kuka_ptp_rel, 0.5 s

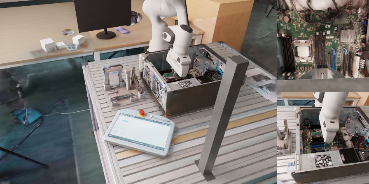R joints 9 12 18 -150 -33 158 -28, 365 201 103, 5 -12 -99, 77 64 -4, 1. Camera 1487 402 812, -74 -28 -60, -36 93 0

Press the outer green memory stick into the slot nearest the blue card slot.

PTP_REL {A1 1.69, A2 2.57, A3 -2.31, A4 0.89, A5 -3.41, A6 1.46, A7 2.86}
GRIP(0.0)
